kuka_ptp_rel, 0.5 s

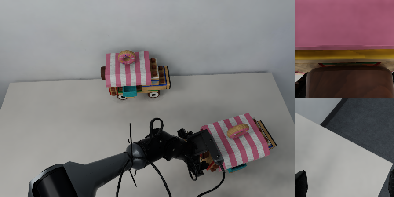R joints -62 33 -20 5 35 -6, 105 -465 165, 38 -62 -68, -85 -52 1, 79. L joints -56 115 -84 -25 30 37, 239 -161 106, 12 -58 -80, -97 -23 2, 71. Camera 14 15 800, 54 -3 -84, -5 -100 0

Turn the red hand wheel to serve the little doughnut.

R: PTP_REL {A1 -0.47, A2 0.16, A3 -0.02, A4 0.58, A5 -0.10, A6 -0.79}
R: GRIP(79.3)
L: PTP_REL {A1 -1.49, A2 8.21, A3 -9.23, A4 -8.28, A5 -5.84, A6 6.07}
L: GRIP(72.1)
